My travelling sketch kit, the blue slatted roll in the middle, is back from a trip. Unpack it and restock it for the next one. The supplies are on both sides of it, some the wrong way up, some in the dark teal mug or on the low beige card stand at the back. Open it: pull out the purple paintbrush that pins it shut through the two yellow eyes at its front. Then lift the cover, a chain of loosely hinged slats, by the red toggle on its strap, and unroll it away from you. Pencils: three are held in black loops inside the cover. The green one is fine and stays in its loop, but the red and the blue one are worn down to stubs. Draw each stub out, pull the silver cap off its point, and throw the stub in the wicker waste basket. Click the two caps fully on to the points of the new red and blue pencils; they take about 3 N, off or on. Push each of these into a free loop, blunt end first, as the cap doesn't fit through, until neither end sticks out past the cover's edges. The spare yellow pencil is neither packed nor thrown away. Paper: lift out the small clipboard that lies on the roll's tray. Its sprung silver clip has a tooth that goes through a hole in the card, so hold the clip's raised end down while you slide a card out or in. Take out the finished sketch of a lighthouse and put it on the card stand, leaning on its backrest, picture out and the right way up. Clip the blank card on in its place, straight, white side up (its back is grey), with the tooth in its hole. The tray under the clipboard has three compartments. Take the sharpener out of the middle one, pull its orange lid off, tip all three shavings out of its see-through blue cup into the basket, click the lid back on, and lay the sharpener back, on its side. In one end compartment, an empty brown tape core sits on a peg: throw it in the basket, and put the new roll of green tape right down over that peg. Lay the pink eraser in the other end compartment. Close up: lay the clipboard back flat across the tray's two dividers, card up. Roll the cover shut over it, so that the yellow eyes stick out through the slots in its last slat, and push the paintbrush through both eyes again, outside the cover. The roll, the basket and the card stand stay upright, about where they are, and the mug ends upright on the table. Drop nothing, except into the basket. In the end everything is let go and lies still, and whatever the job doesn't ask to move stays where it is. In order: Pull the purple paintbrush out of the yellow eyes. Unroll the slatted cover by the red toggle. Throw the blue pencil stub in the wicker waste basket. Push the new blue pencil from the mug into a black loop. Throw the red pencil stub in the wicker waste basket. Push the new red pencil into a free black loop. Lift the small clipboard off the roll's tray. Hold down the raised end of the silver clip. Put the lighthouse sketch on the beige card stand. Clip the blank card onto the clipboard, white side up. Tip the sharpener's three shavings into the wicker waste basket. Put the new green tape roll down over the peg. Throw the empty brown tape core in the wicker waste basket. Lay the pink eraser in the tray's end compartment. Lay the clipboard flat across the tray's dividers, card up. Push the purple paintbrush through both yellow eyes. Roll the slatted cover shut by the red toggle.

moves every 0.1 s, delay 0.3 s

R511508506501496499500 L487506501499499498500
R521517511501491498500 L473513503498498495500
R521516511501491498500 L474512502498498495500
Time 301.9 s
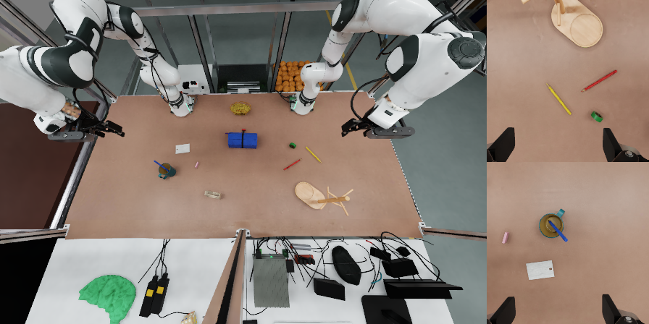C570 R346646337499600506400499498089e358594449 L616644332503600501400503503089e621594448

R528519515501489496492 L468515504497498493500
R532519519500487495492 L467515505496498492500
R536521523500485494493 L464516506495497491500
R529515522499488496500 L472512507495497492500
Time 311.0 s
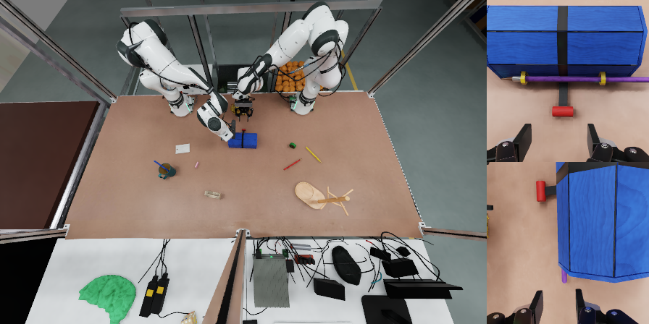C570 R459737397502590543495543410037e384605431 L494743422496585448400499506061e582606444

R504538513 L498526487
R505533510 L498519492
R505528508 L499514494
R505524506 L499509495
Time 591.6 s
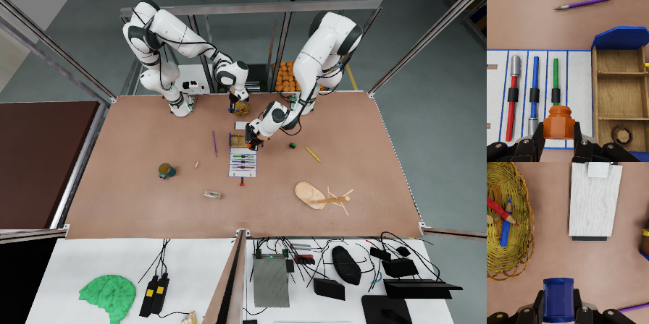C570 R470730439476597493500493400032e387599452 L506723358466594502504500600032e595603435

R482483456497499484490
R485481451499499481490
R486484459498500485490
R489482458498501485490
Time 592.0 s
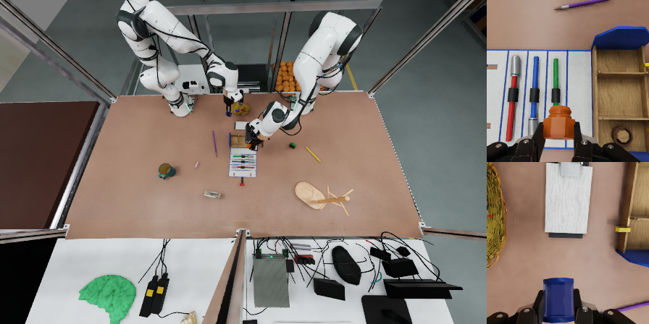C570 R465728428490599490502490401032e378595462 L506723358466594502504500600032e595603435

R495481459499501484490
R499478455501501482490
R497481461500501485490
R498480460500501485490
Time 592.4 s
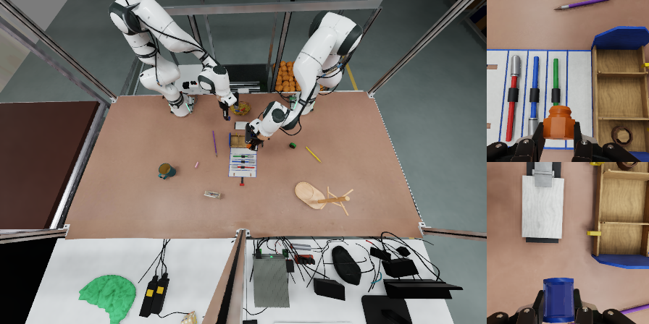C570 R465724417504600492500492400032e374594466 L506723358466594502504500600032e595603435

R500479460500501484490
R503476456500501482490
R501479464499501485490
R505481462500501484490
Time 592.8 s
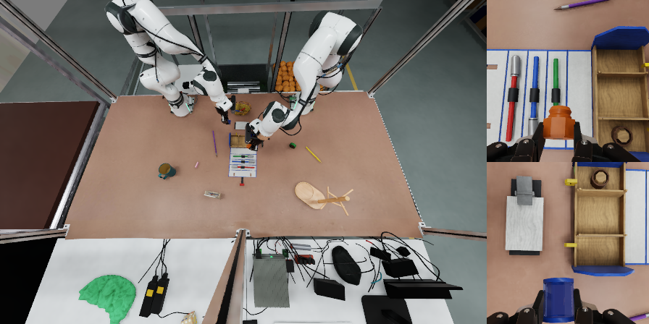C570 R466721406515599495498495400032e373593466 L506723358466594502504500600032e595603435

R510483460501501483490
R514484455501501481490
R517493449500501481490
R520503446500501481490
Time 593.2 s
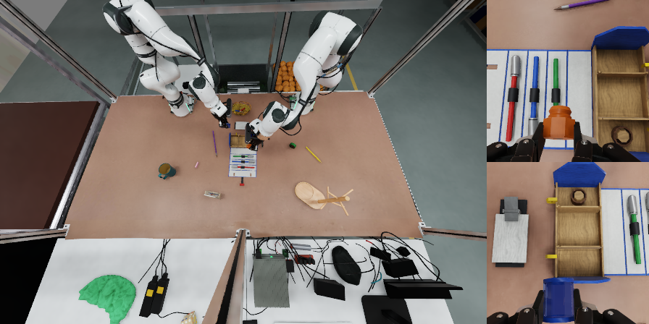C570 R467716395531595498497499400032e372593463 L506723358466594502504500600032e595603435

R522511444499501482490
R517512455499501487490
R517518456498502488490
R518521456497502487490
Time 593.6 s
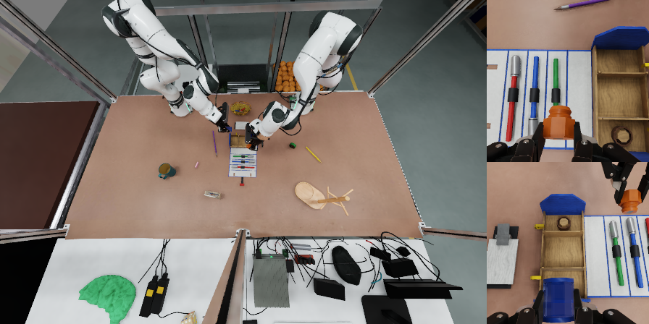C570 R471714384548588500497502400032e373594457 L506723358466594502504500600032e595603435

R519524452496503486490
R513521456496503490490
R512523453497503490490
R513523453497503489490
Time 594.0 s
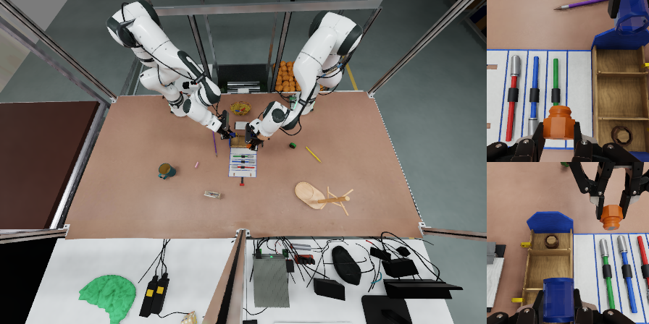C570 R478719376559581501498503400032e378597446 L506723358466594502504500600032e595603435

R513522455497503489490
R516517462497503492490
R518511469497503495490
R519505475497503497490
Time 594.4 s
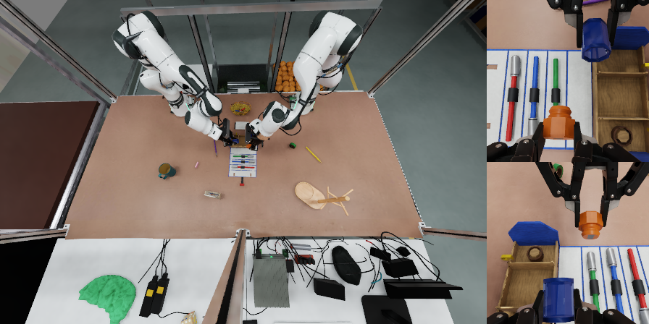C570 R482725368566575501498502400032e383602437 L506723358466594502504500600032e595603435

R512501481497503498490
R508499484497504499490
R504499485497504500490
R503499487497504500490
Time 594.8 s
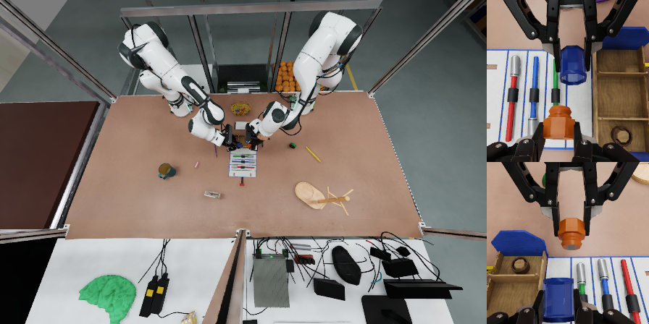C570 R489728362570571501499503400032e386607429 L506723359466594502504499600032e595603435

R503499487497504501490
R503500487497504501490
R503501487498505501490
R503501487498505501490
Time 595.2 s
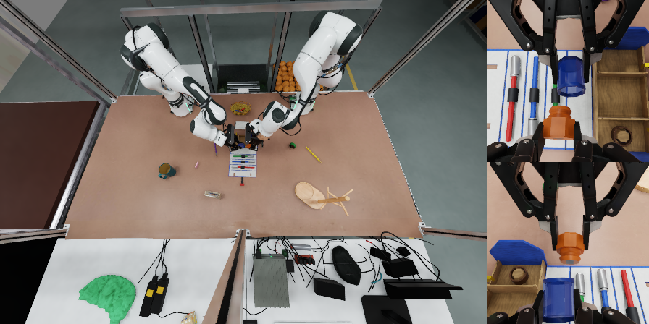C570 R492726362571570501500502400032e387607428 L506723359466594502504500600032e595603435

R500503487498505502490
R497504487498505502490
R495505486498505502490
R494505486498505502490
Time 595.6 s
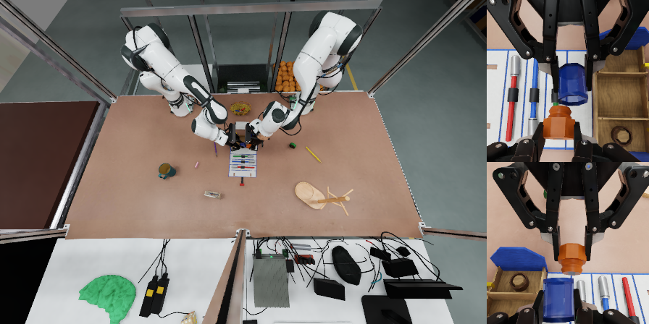C570 R495725362572569502500502400032e387608428 L506723359466594502504500600032e595603435

R493505486498505502490
R493505486498505502490
R495504489498504502490
R497503492499503501490
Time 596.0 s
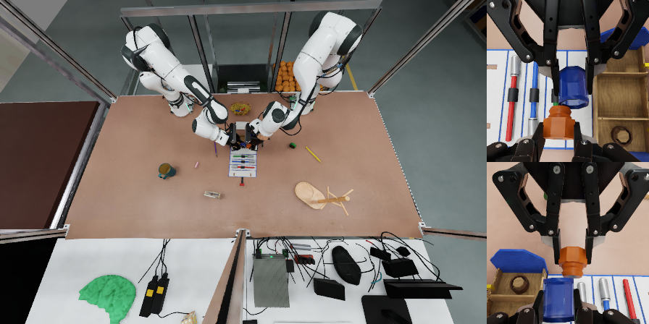C570 R495725361572569501499502400032e387608428 L506723358466594502504500600032e595603435

R499501496
hold
hold
hold
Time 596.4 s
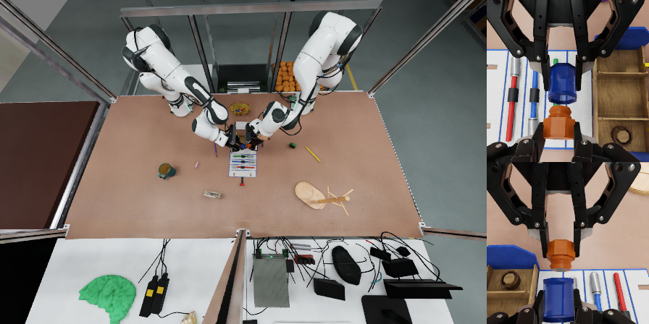C570 R493727359571571497496500400032e388608428 L506723358466594502504500600032e595603435

hold
hold
hold
hold
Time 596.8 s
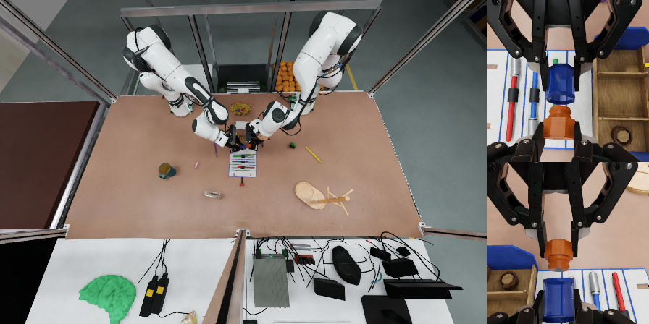C570 R494727359571571497495500400032e388608428 L506723358466594502504500600032e595603435

R500498500 L499501500
R502497501500501501490 L498502500500499499490
R501497501 L498502500
R501497501 L499502500
R500498501 L499502499
L500502497
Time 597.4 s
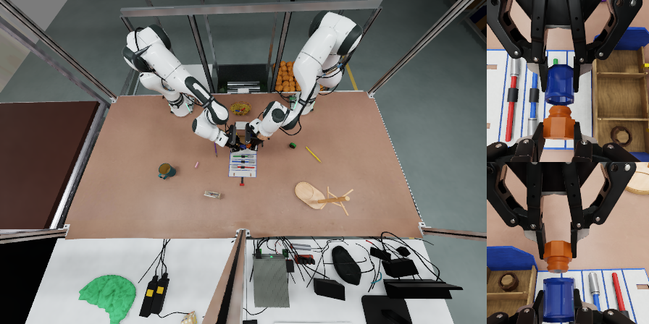C570 R494726358571571497495500400032e388609428 L506723359466594502503499600032e595603435

R500499500 L498503497
R501499500 L496503498
R503498500 L494503498
R504498501 L493503498
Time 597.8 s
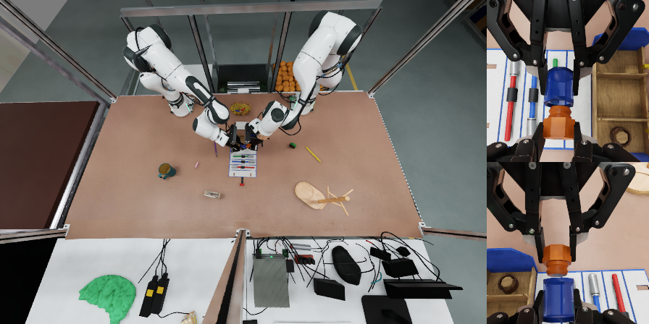C570 R494726359571571496494500400032e389609428 L506724359466594502503499600032e595603435

R504498501 L492504498
R503499501 L492504498
R504499500 L491505498
R504499499 L490506498
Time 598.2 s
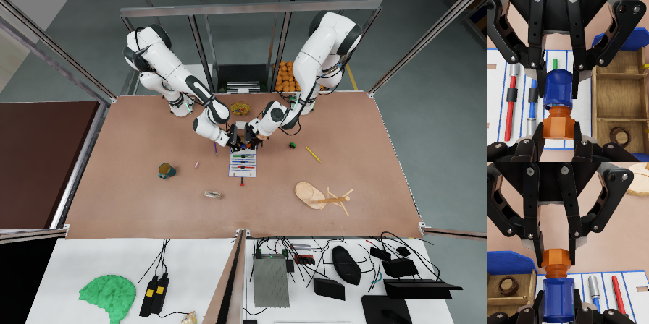C570 R496725359571570496494501400032e389609428 L505723359467594501503500600032e595603436

R505499498 L488507498
R506499498 L487507498
R505499498 L488507498
R505499498 L488507498
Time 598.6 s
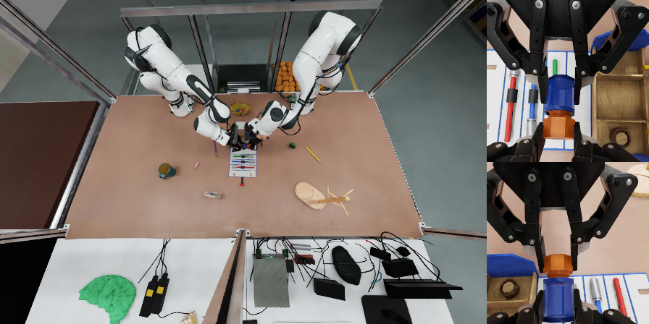C570 R497725359571571496494501400032e389609429 L505723359467594501503500600032e595603436

R505499498 L489506498
R506499499 L489506498
R506499499 L489506499
R506499499 L489506499
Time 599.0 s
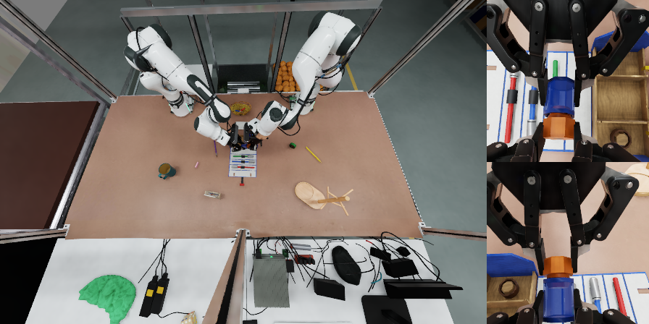C570 R496725359570571496493501400032e389609429 L504723359467594501503500600032e594603435

R505500499 L490506499
R504499500 L492505499
R505497500 L492503500
R506495501 L493501501
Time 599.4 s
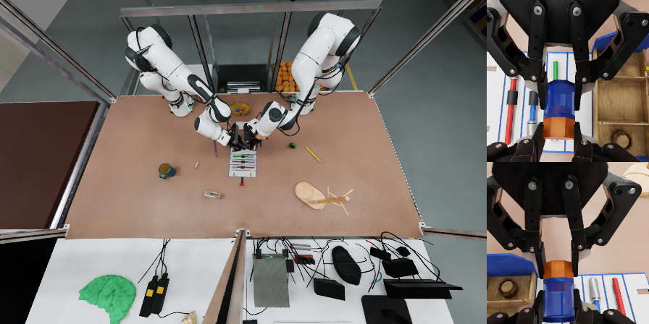C570 R497725359569572496494500400032e390609428 L503724359467594501503500600032e594604435

R507494501 L494499501
R507493501 L494499501
R507493501 L494499501
R507493501 L494499501
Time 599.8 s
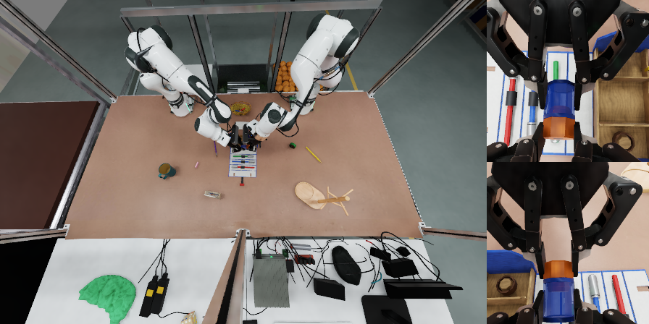C570 R496726358569572496494500400032e390609428 L503725358467595502503499600032e593604434

R507493502 L494499501
R507493502 L494499501
R507493502 L494499502
R507493502 L494499502
R507493502 L494499502
R503494502 L497498501
R500495502 L501497501
R500495502 L501497501499500501520
R500495502 L501497501499500501520
R500495502 L501497501499500501520
R499496502 L501497501499500501513
R494501503 L503497499
R491504503 L505498498
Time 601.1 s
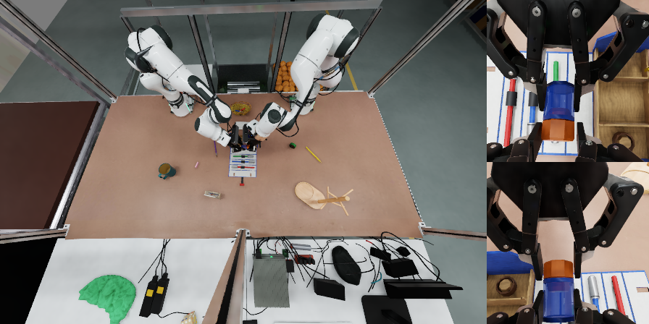C570 R498725358570571496494500400032e390609428 L502725359467595502503499600052e593604434

R491504503 L505498498
R491504503 L505498499
R492503503 L505499501
R495501503 L504499502
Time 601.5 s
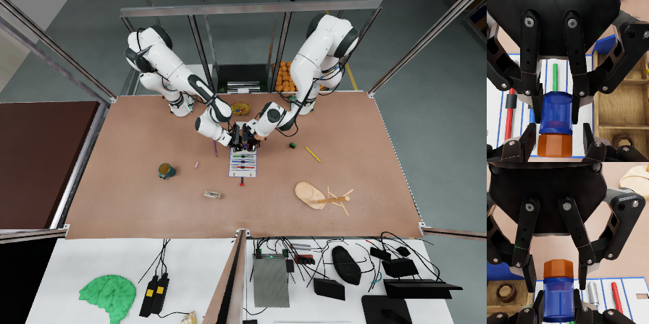C570 R498724358570571496494500400032e390609428 L502725358467594501503500600052e593604434

R497499503 L503499504
R499497502 L502499504
R500496502 L501498504
R500496501 L501497503
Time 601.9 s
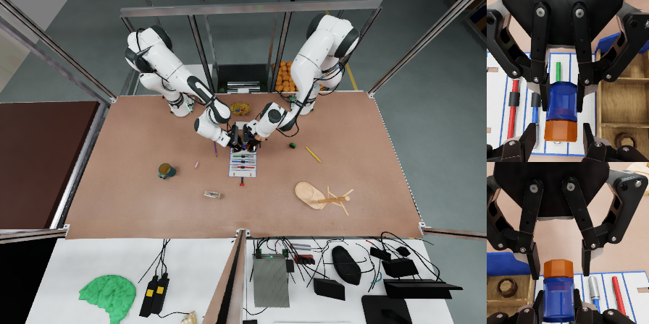C570 R496726358570571497494501400032e389609428 L503725358467594501502500600052e593604434

R499496501 L501497502
R499497500 L507484501
R498498501 L512472500
L512474500
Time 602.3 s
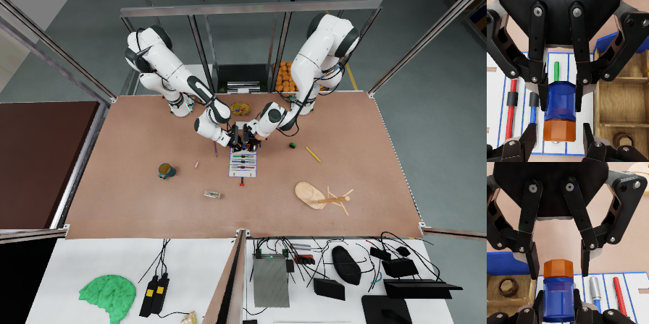C570 R497726359570571497494501400032e389609428 L503725359467594501503500600052e594604435

R497507512501500503490 L519477502505496499500
R496513524501500507490 L525484503509491498500
R495520535501500510490 L528493503512487497500
R495523541500501513490 L529498502514485497500
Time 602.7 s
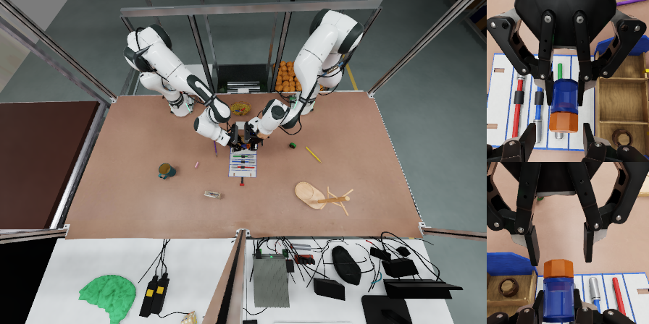C570 R496725359570571497495501400032e389608429 L506718358465594500502501600052e597602437

R495523542499501515490 L526501502514485497500
R495522542499502515490 L525502501514484498500
R494522541499502515490 L525502501514483498500
R493520535499502513490 L523502502513484498500
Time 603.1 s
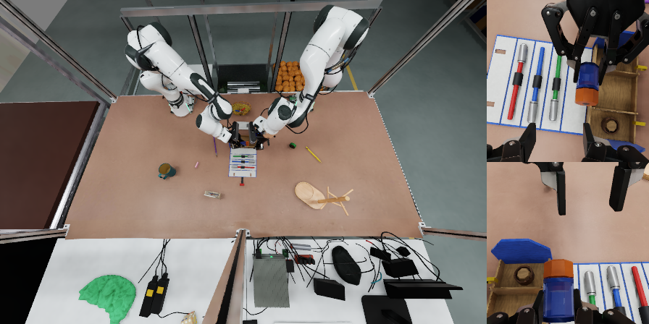C570 R495731368565576499496502400032e390608431 L513716358467594505491492599052e600600439

R496523524498502511490 L526501502514482497500
R500525515497502508490 L529501502516480497500
R502531507497502506490 L533500502518478497505
R503537503498502504490 L535500502519477497505
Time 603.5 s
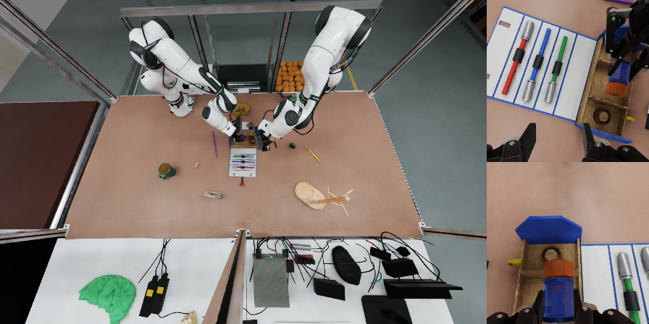C570 R493739383553585500497502400032e394607436 L521717358468594512474479594052e603600438

R503540500499502503490 L534499503519477497506
R504541498499502502490 L532498505518477498500
R506534496 L529496507518477498500
R508526493 L528494510518477497500
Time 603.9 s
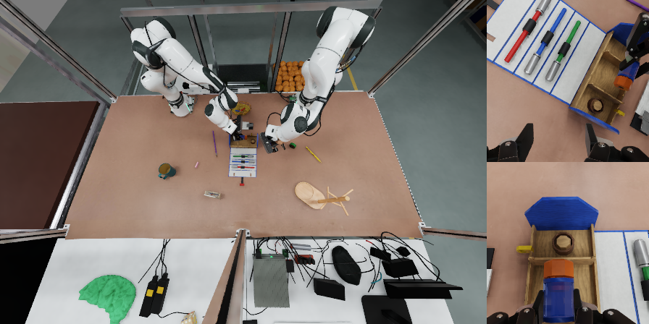C570 R491745387549587499496501400032e396608436 L532718358467592521453465581057e605599437

R511519491 L528490515518477496500
R512516490 L529486519517476495500
R512513490 L529480526515477493506
R513512490 L528475532514477492506
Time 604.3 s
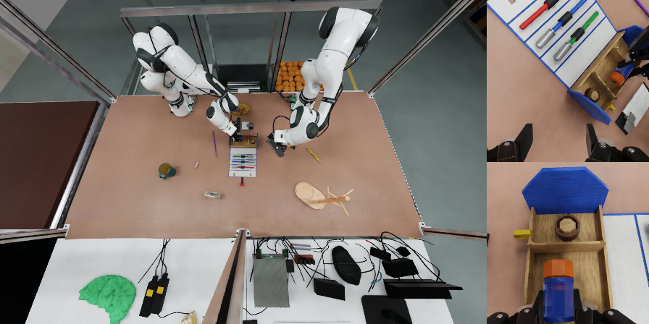C570 R489752389548588499496502400032e398611432 L541717360463589528436454562058e608598438

R513511491 L521478528510482493505
R513511491 L522477531510483492500
R513511491 L524477533510482491500
R513510491 L522483527509486491500
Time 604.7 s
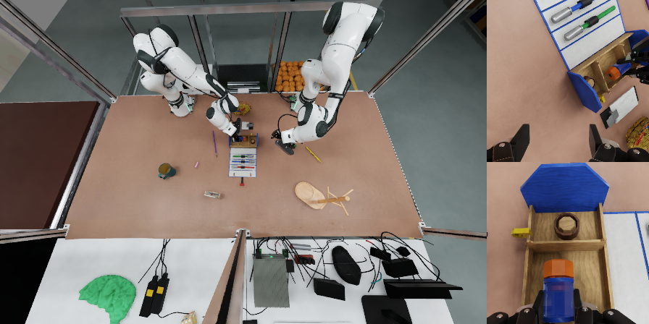C570 R489752389548588499496502400032e398612431 L548712367462587532422451539064e613596444

R512510492 L529487524510485490505
R509509495 L535491523512484488505
R505507497 L544501516515485487506
R502503499 L549509509516487488500
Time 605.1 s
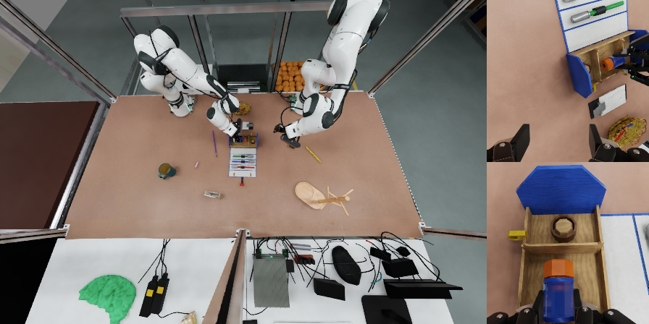C570 R491753387548588498495500400032e399613430 L552707376461586533415453522064e618594452

L547514503515490489500
R499496502 L546521496515492490500
R498497502 L543527491515493489500
R497497502 L543531486516494489500
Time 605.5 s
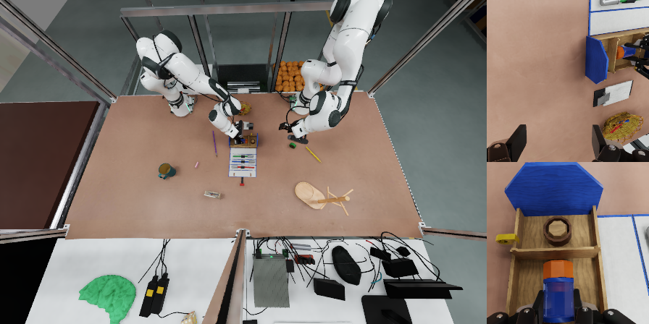C570 R493756386549587498495500400032e401616428 L563707381463584540409458503070e620593454

R497497502 L534526485513496490500
R497497502 L534526482514496490500
R497497502 L537526481514496490500
R497497502 L542528480515496489500
